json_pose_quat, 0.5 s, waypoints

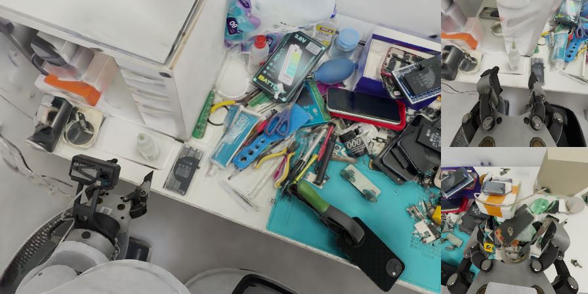R 448 -241 159, 78 13 -62, 15 -99 -2, 121. L 164 429 82, 88 18 -45, 20 -98 -1, 56. Camera 82 204 725, 29 15 -95, 44 -90 -1
{"right": {"position": [0.448, -0.241, 0.159], "rotation": [0.041, -0.897, -0.062, -0.436], "gripper": 0.121}, "left": {"position": [0.164, 0.429, 0.082], "rotation": [0.054, -0.847, -0.082, -0.522], "gripper": 0.056}}

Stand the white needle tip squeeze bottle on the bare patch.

{"left": {"position": [0.164, 0.434, 0.082], "rotation": [0.055, -0.846, -0.081, -0.524]}}
